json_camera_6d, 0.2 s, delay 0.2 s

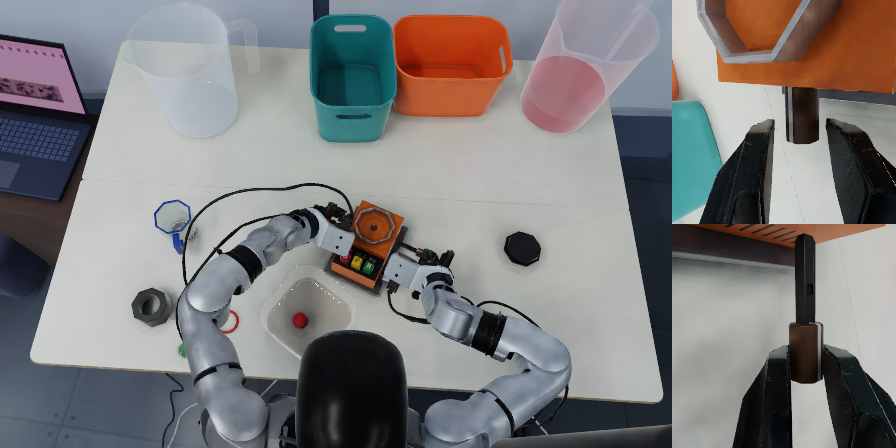R 172 62 992, -4 -42 91, 32 -86 -39, 15. L 8 -11 1019, 57 -13 81, -34 86 38, 26. Camera 990, 1 -41 -91
{"right": {"position": [0.172, 0.062, 0.992], "rotation": [-0.946, -0.278, -0.168, 0.323, -0.862, -0.391], "gripper": 0.015}, "left": {"position": [0.008, -0.011, 1.019], "rotation": [0.752, 0.489, -0.442, -0.339, 0.862, 0.377], "gripper": 0.026}}

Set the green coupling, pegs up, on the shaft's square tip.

{"right": {"position": [0.172, 0.062, 0.992], "rotation": [-0.946, -0.278, -0.168, 0.323, -0.862, -0.391], "gripper": 0.000}, "left": {"position": [-0.048, -0.016, 1.018], "rotation": [0.750, 0.480, -0.455, -0.371, 0.875, 0.311], "gripper": 0.026}}
